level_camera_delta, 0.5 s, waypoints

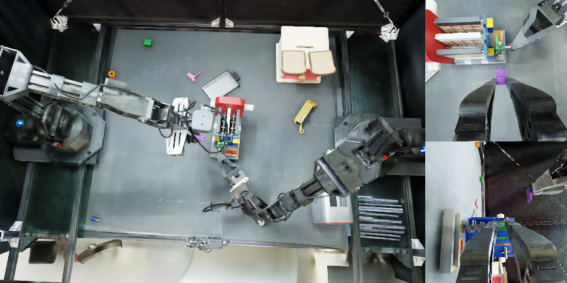R 15 944 210, -60 1 80, 0 -100 1, 10. L -50 879 250, 50 86 -5, -10 0 -100, 11. Camera 1035, -1 97 26, 100 1 0

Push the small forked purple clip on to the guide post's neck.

R500500499501500499490 L513520496501500500489
